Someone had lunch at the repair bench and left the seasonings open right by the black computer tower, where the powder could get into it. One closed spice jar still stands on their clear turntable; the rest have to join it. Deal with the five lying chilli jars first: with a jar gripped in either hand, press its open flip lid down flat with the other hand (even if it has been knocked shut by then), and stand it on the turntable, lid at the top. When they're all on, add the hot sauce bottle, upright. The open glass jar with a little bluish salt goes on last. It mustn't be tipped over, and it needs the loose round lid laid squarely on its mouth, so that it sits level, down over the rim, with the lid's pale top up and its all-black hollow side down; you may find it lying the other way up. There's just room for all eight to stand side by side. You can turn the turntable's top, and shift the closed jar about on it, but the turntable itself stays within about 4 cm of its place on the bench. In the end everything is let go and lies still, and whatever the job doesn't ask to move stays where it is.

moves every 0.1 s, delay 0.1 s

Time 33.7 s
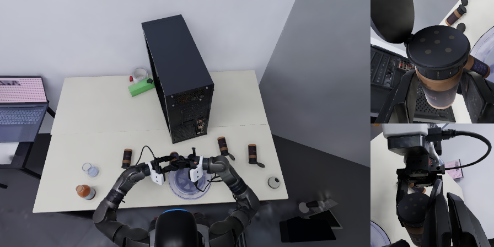C562 R486719320404525511488423563000e558729284 L488734327591522534503581441042e420729273

R499526493502513490500
R502521505501510493500
R502515509501505496500
R501508510
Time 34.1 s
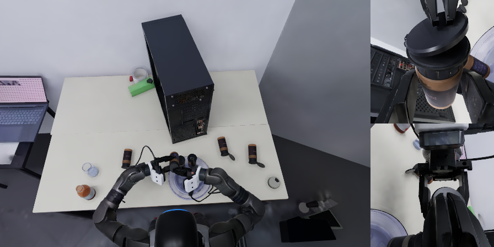C562 R485727316408533522487423563000e562729279 L488734327591522534503581441042e420729273

R501506508
R500503505
R501502503
R508495494
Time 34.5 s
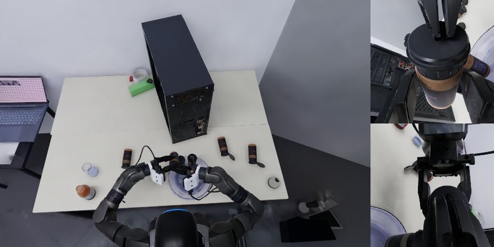C562 R485728318409533523487423562000e561730279 L488734327591522535503581441041e420729273

R515488486
R525485485
R530486489
R522490495
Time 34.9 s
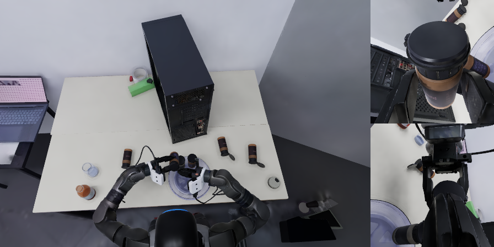C562 R491726314409535524487424563000e565727275 L488734327591522534503581441041e420729273

R510492499
R503496501
R503500502
R502500502
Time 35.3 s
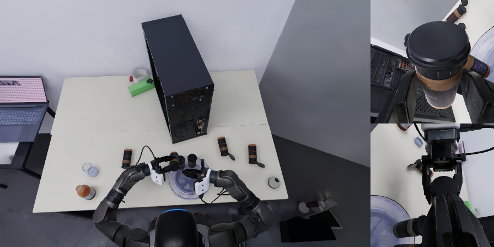C562 R495723313409534523487423562000e567726272 L488734327591522534503581441041e420729273

R502501502
R502501502
R502501501
hold
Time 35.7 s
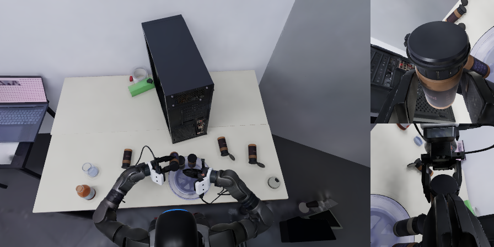C562 R495724314409534524488423562000e567726272 L488734327591522534503581441041e420729273

hold
hold
hold
R504504504504502496500 L500499497495497498490
R508507507508504492500 L500499495490495496490
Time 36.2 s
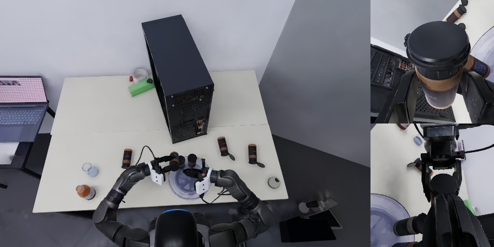C562 R496724314409534524488423562000e568726271 L488734327591522535503581441041e420729272

R519516517517508481500 L500498488477490489490
R527521524523511473500 L500497484468486485490
R534527530526510466500 L502504480462481483490
R536529533525508463500 L505509478462479484490
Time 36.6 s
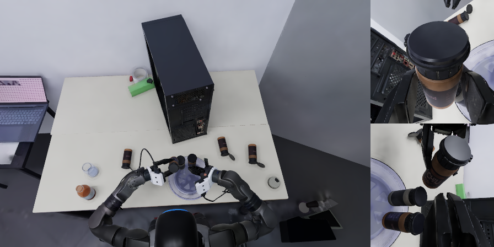C562 R503729320421547540474416548000e569723270 L488733324589520542522561424041e417728268

R540533537522504460514 L511520482467478490490
R543534541520501459508 L516526487473479495490
R547537542517495458522 L522527494478480498490
R550539543515492457516 L525527497480482499490
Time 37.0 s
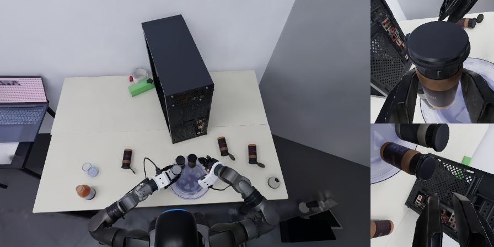C562 R516739333448563558438426525013e569719272 L493737320578524558552526419041e418731267

R552536537511488456528 L527534502482483500490
R554533531507487456520 L528542505483483500490
R555527521502486457528 L520548506489489501490
R555522514498486458519 L511548506495495502490
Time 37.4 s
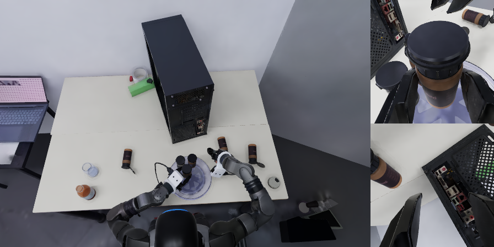C562 R532747348474572565407463503048e566716279 L503747322567533567569506428041e430741273

R547524509495488466510 L503537505501499503490
R539527507494490474500 L505522501
R526526506496494484500 L505512497502502500490
R516521505498497490500 L505508496
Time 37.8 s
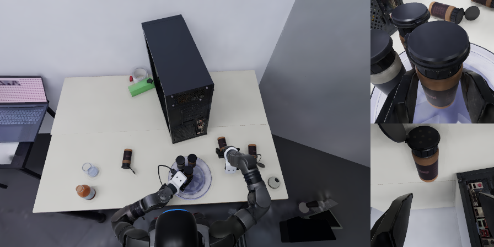C562 R545755352492580559401499489062e563713285 L503759325563537568572506431041e433745271

R507511504500499495500 L505504496
R504503504 L505501496
R502499503 L504500496
R501499503 L504500496
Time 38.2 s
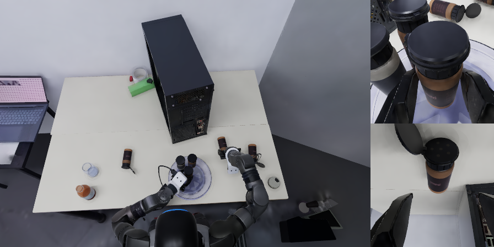C562 R548760352496581558401505487062e562714286 L503761325563537569572506431041e433745271

R500498503 L505500496
R500498502 L504500496
R500498502 L503500497
R500498502
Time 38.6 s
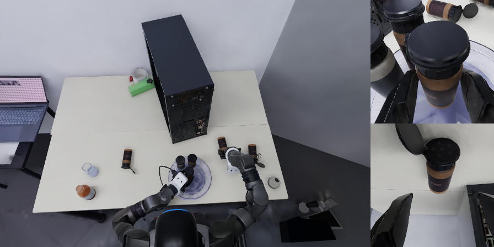C562 R548760353496581558401505487062e562714286 L504761324564536568571507430041e433746270

R500498501
hold
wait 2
R500507504 L500500500500500500515
R500515507 L499500500500500500515
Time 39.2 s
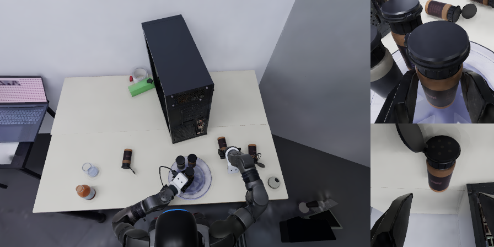C562 R548760353496581559401505487062e561714287 L505761324564536568571507430042e433746270

R501529514 L500500500500500500512
R501538518 L499502500
R504535517 L495500497
R508526514 L491497493
